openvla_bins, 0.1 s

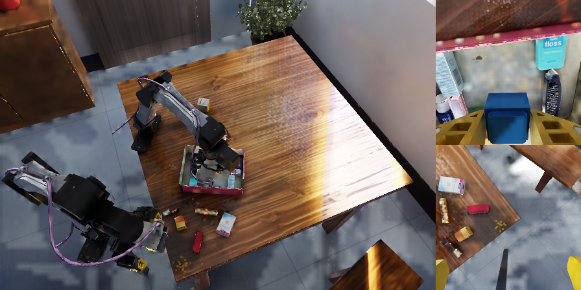R -173 251 760, 45 57 69, -25 82 -51, 93. L -28 93 1108, -4 51 86, -98 -17 6, 31. Camera 1084, -1 -54 -84

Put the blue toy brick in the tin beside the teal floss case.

128 128 128 128 128 128 255 124 133 131 129 127 128 72
